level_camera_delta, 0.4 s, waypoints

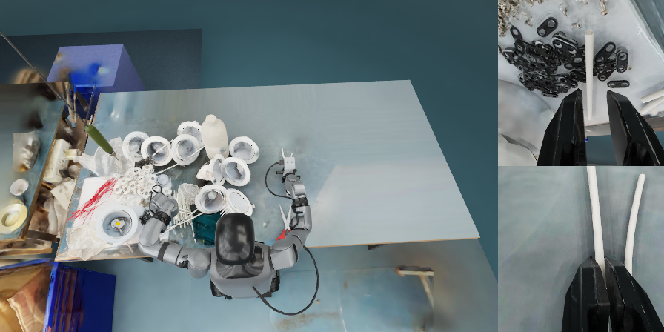R 173 1140 569, -5 67 74, 100 1 6, 5. L -401 1107 310, -34 93 -14, 81 21 -55, 17. Camera 1151, 0 89 46, 100 0 0

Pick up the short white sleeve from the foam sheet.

R500500500500500500495 L484515485498501504499
